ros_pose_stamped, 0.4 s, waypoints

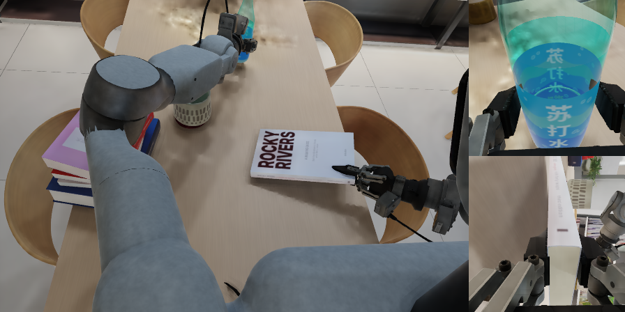R 399 -141 68, 52 81 -27, 15 23 96, 21. L 880 41 89, 84 -33 -42, -37 -93 0, 58. Camera -25 193 693, 59 -12 -79, -7 -99 10
right_pose: {position: {x: 0.3988, y: -0.1406, z: 0.0684}, orientation: {x: 0.227, y: 0.764, z: 0.579, w: 0.170}}
right_gripper: {position: 0.0206}
left_pose: {position: {x: 0.8801, y: 0.0407, z: 0.0887}, orientation: {x: 0.829, y: -0.158, z: 0.527, w: 0.100}}
left_gripper: {position: 0.0580}

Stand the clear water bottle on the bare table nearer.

right_pose: {position: {x: 0.4015, y: -0.1340, z: 0.0487}, orientation: {x: 0.251, y: 0.847, z: 0.450, w: 0.132}}
right_gripper: {position: 0.0562}
left_pose: {position: {x: 0.7784, y: 0.0278, z: 0.0872}, orientation: {x: 0.826, y: -0.174, z: 0.524, w: 0.110}}
left_gripper: {position: 0.0461}
